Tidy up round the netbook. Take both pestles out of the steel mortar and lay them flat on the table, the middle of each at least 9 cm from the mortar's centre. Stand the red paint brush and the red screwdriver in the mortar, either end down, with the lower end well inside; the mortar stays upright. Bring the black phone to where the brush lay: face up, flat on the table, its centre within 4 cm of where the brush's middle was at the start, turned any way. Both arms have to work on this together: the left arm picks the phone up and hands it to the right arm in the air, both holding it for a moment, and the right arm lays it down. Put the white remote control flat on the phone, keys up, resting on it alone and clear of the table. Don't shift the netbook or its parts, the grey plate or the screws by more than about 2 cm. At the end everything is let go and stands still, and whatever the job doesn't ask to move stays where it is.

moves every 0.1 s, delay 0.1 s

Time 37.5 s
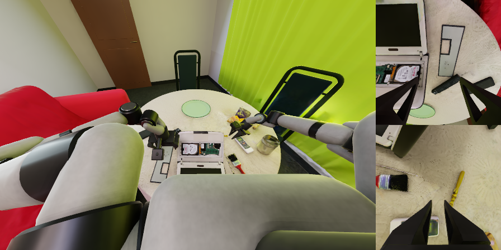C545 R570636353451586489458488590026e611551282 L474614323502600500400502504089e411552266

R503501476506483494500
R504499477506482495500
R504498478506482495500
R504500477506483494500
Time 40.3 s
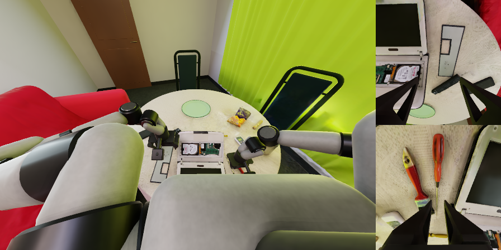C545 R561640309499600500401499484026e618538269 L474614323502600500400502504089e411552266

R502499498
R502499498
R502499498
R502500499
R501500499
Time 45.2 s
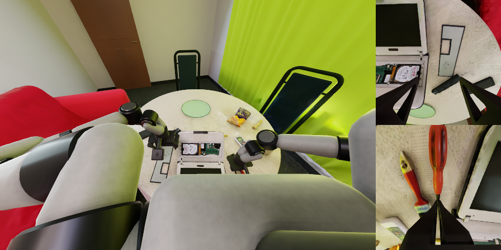C545 R562639307500600500401500487003e618537267 L474614323502600500400502504089e411552266

R504445501
R503465501
R503487502
R502499500
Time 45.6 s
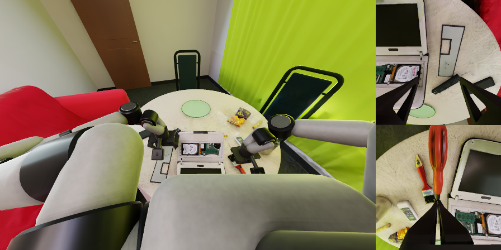C545 R562624308501600501401501486003e619527264 L474614323502600500400502504089e411552266

R501500499
R501500499
R501500499
hold
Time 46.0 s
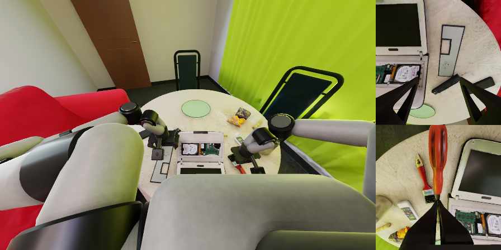C545 R562624308501600501401501486003e619527263 L474614323502600500400502504089e411552266

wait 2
R511493508505502500498
R522485516511503500498
R527481520514504499498
R525479522514504499498
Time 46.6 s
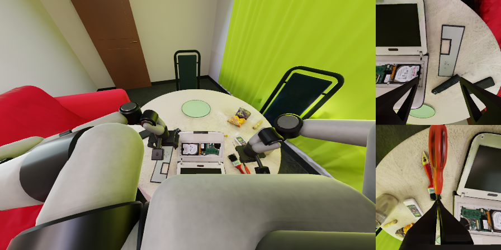C545 R570621311502599510401503490003e619522258 L474614323502600500400502504089e411552266

R525479522514504500498
R525479522514504500498
R525479522514504500498
R525479522515503500498
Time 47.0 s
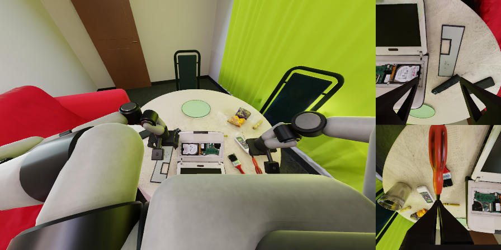C545 R580614319504596527400505496003e619514250 L474614323502600500400502504089e411552266

R524480520514503499498
R524481519513504499498
R524482520514503500498
R524484519514503500498
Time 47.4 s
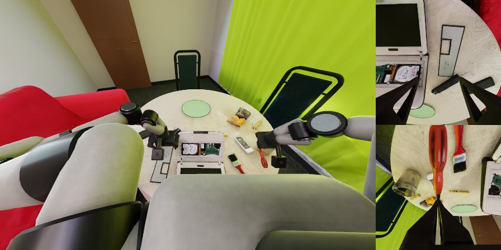C545 R589607327506589545400506502003e617509244 L474614323502600500400502504089e411552266

R525485519514503500498
R528485521514504499498
R526487518512504499498
R524489518513503500498
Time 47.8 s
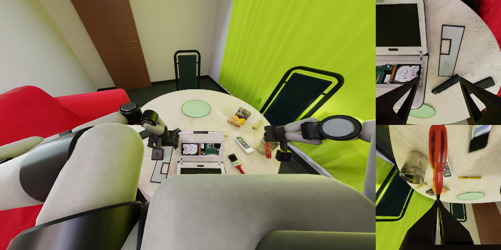C545 R600602335510579560401506509003e616507241 L474614323502600500400502504089e411552266

R526490519514503500498
R525492516512503499498
R524493516512503500498
R525492519514503500498
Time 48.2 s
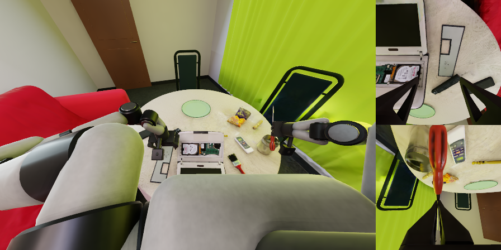C545 R610598342514567573401505515003e616507242 L474614323502600500400502504089e411552266

R523495517512503499498
R519496517512502500498
R520494520514502501498
R520495518512502500498
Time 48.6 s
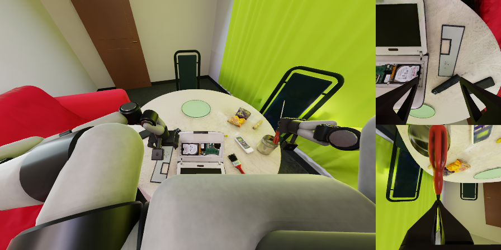C545 R623595349520552583403503522003e618510245 L474614323502600500400502504089e411552266

R515501515511501500498
R513505516511500500498
R508519507506500500498
R499528500
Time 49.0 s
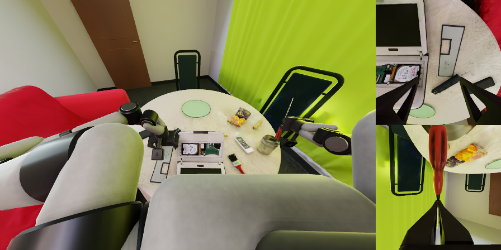C545 R631597354524541588403501526003e619516249 L474614323502600500400502504089e411552266

R494535496
R495536494
R497526495e498513512
R496520497e497511511
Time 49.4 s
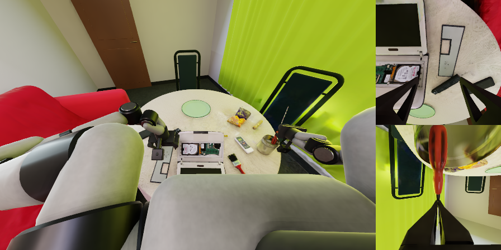C545 R630612349524543587403501526003e621523254 L474614323502600500400502504089e411552266

R495508506503498500498
R494502511505498501498
R495510502
R495510499
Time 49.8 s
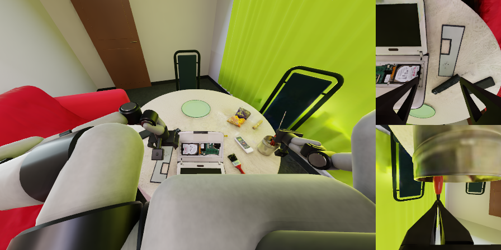C545 R630616350524542588403501526003e620527257 L474614323502600500400502504089e411552266

R495507500
R496505501
R496506501
R495504502
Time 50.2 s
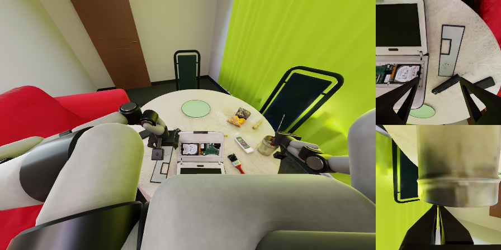C545 R631620349524542587403501526003e620529258 L474614323502600500400502504089e411552266

R495503502
R495503502
R495504501
R495501502
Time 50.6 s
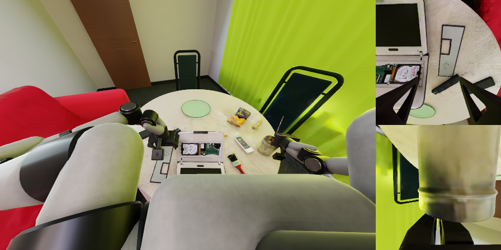C545 R630621349524542588403500526003e620531258 L474614323502600500400502504089e411552266

R496500502
R496498503
R496498503
R496498503
R496498503
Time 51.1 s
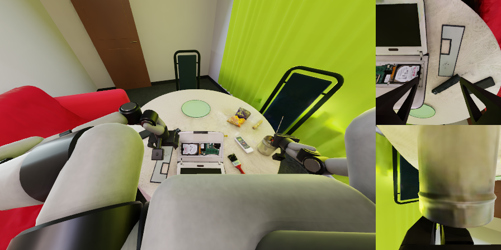C545 R630622349523542588403500526003e620531259 L474614323502600500400502504089e411552266

R497498502
R498499501
hold
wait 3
R500500500500500500525
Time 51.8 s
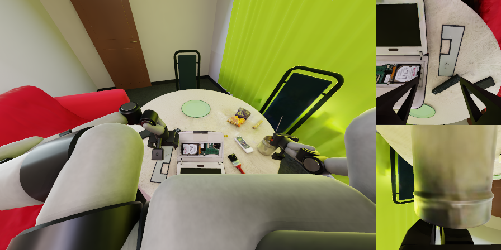C545 R629621350523541588403500525003e620532259 L474614323502600500400502504089e411552266

R500500500500500500525
R500500500500500500520
hold
hold
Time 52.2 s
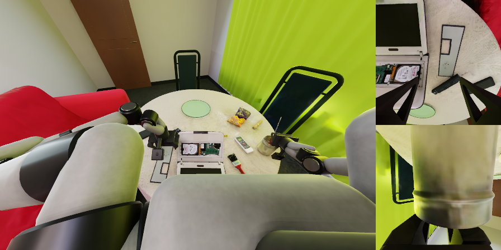C545 R629621350522541588403500525027e620531259 L474614323502600500400502504089e411552266

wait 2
R497495491
R495490484
R493483474498499499537
R496472472498500498537
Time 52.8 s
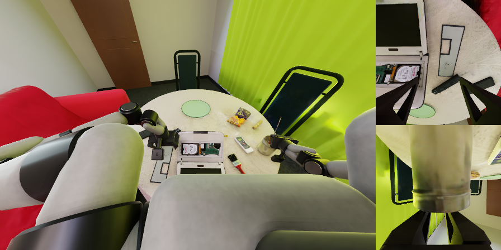C545 R625620344520543588403499522039e620528256 L474614323502600500400502504089e411552266

R489479478492498498524
R481492484486495498506
R476497488484493498500
R474498489484493498500
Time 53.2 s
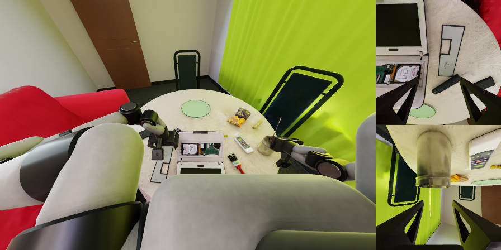C545 R616616337514557581401503515063e619518249 L474614323502600500400502504089e411552266

R476501487483494497500
R475501487483493497500
R474502488483493498500
R475503490483493498500
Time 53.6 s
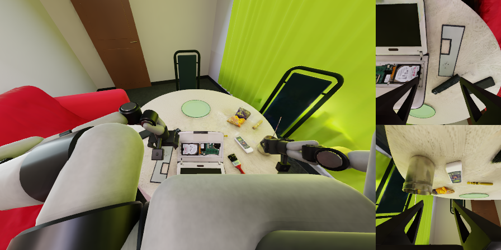C545 R605619331507576565400508502063e618514247 L474614323502600500400502504089e411552266

R473506490483493498500
R469508489483493499500
R467510489483493499500
R468512489483492499500
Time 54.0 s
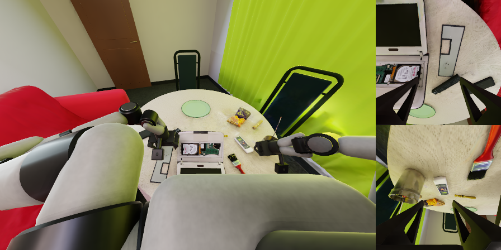C545 R595623325504590544401509490063e618515250 L474614323502600500400502504089e411552266

R468514489483492499500
R469517489483492499500
R473516490484493499500
R477514491486494499500
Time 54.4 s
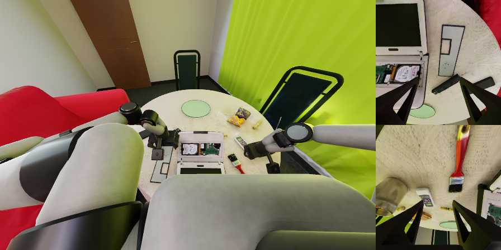C545 R583628321500597525402505479063e618520259 L474614323502600500400502504089e411552266

R481513491489495499500
R490508494494497499500
R492506494494498499500
R494506495493498498500
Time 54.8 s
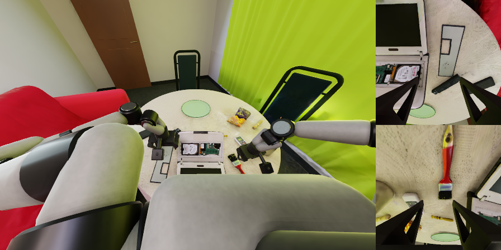C545 R576633319499599512404503472063e617526267 L474614323502600500400502504089e411552266

R491506496494497499500
R492505495495498500500
R495504495496499499500
R497503496497499499500
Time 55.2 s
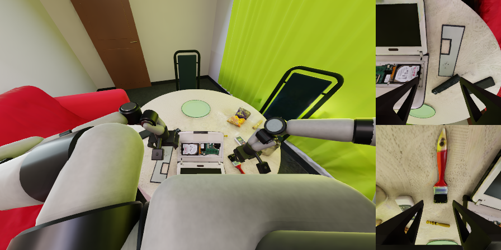C545 R573635318499600505405501469063e616528270 L474614323502600500400502504089e411552266

R497503497497499499500
R498503496496499499500
R497503496496499499500
R497502497497499499500
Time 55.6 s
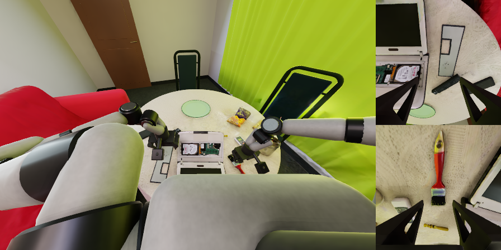C545 R571636317500600501405500468063e615530272 L474614323502600500400502504089e411552266

R500501498
hold
R502500499
R502500499
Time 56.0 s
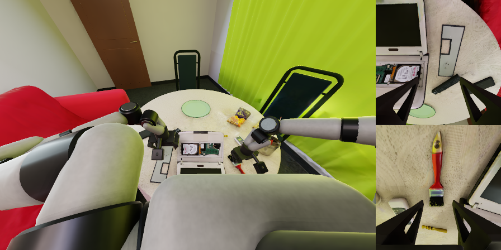C545 R570636317500600500406500467063e615531273 L474614323502600500400502504089e411552266

R502500498
hold
hold
R502512500
R502524501500502500500
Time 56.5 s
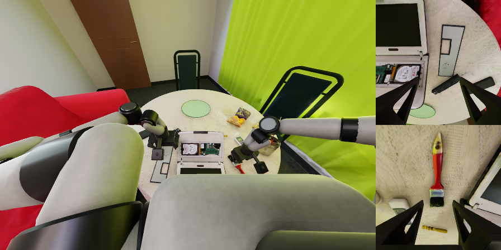C545 R571637316501600500406501467063e615532274 L474614323502600500400502504089e411552266

R500529500
R496526500
R497517502
R497511502
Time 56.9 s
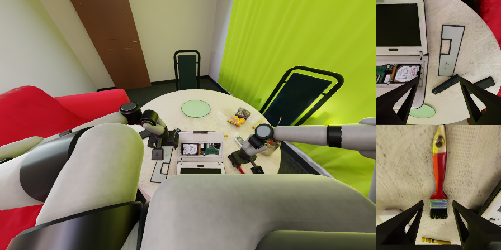C545 R572647316501600499405501469063e614537276 L474614323502600500400502504089e411552266

R497504503501500501460
R498501503501500501460
R498499503501500501460
R499499503501500501460
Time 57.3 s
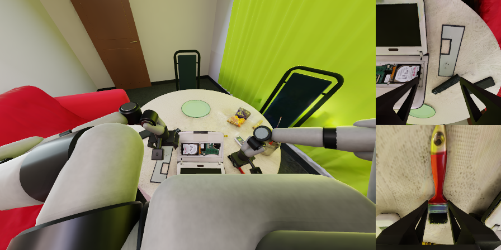C545 R572649316501600499405500469041e614539276 L474614323502600500400502504089e411552266

R499499503501500501460
R499500503501500500460
R500490503
R500481502
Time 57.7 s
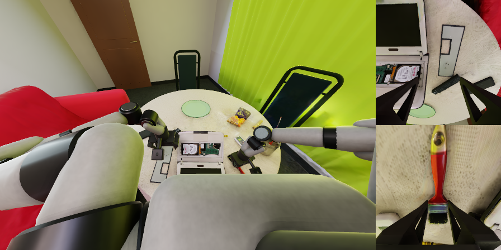C545 R571649316500600499405500469041e614538276 L474614323502600500400502504089e411552266

R500465502
R503455500
R504447501
R504444500
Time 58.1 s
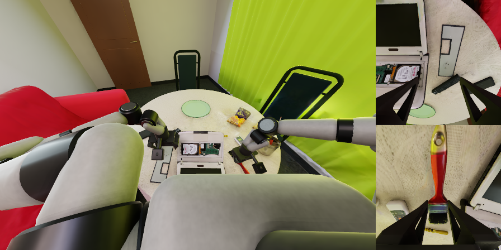C545 R570635317500600499405499469041e614531274 L474614323502600500400502504089e411552266

R503464500
R504487501
R502500497
R502500496
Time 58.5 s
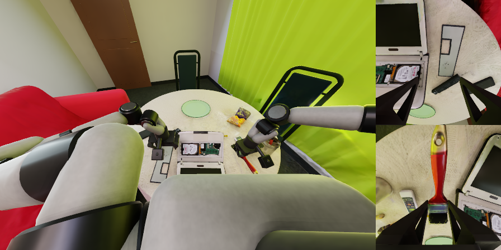C545 R570624318500600501405500469041e615523270 L474614323502600500400502504089e411552266

R502500496
R502501496
R502500498
hold
hold
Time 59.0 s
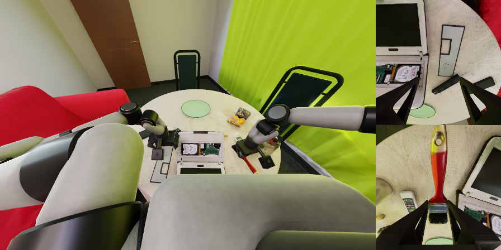C545 R571624317500600500405500469041e615522269 L474614323502600500400502504089e411552266

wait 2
R511492508505501501490
R521485516511502502490
R527480521514504503490
R516485515509502502490
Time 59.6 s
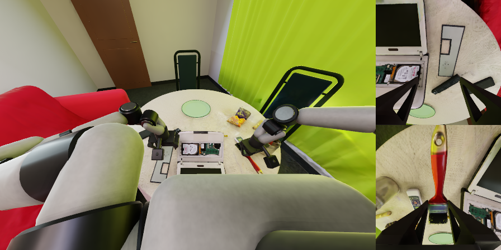C545 R578620320499600510404502471041e616520264 L474614323502600500400502504089e411552266

R515485516509502502490
R517482519512502503490
R526477523514503503490
R528477523515503503490
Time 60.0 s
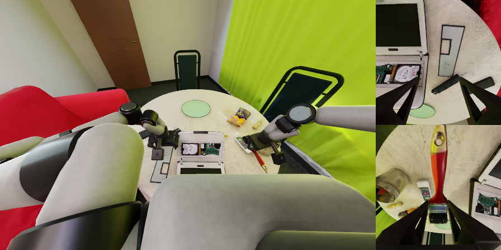C545 R586615326497597523403503474041e617515257 L474614323502600500400502504089e411552266

R525477524516503503490
R522480519514503503490
R523478520515503503490
R527476523518504504490
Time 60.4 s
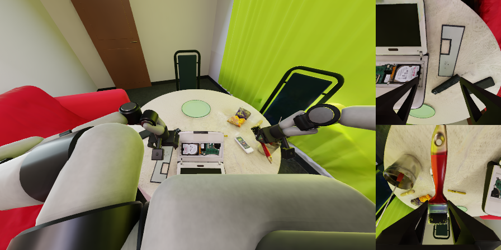C545 R596607335495590543402504479041e617511249 L474614323502600500400502504089e411552266

R528477522520504504490
R529480519520505503490
R525484516519504504490
R523485515518504504490
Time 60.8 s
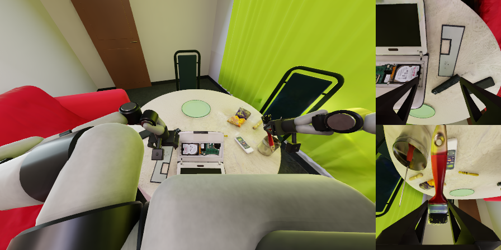C545 R606598344494573568401504487041e616509244 L474614323502600500400502504089e411552266

R521486514519504504490
R518487512519504504490
R517488511518504503490
R517487512519503503490
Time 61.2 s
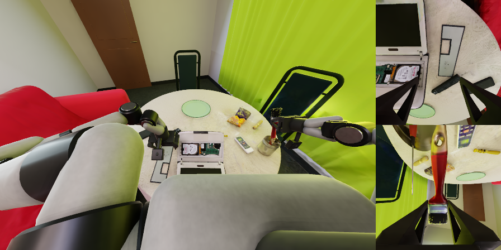C545 R615592349497552585400502495041e617510244 L474614323502600500400502504089e411552266

R514494510516502503490
R510505506512502503490
R499520502506500503490
R496529498
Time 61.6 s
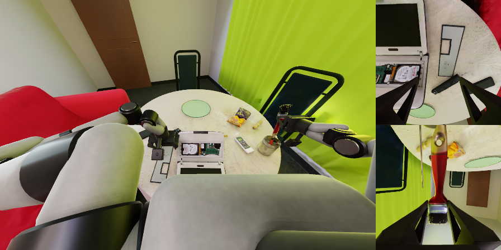C545 R621592352500536593400500499041e618514247 L474614323502600500400502504089e411552266

R496536496
R496535496
R496526497
R495521498
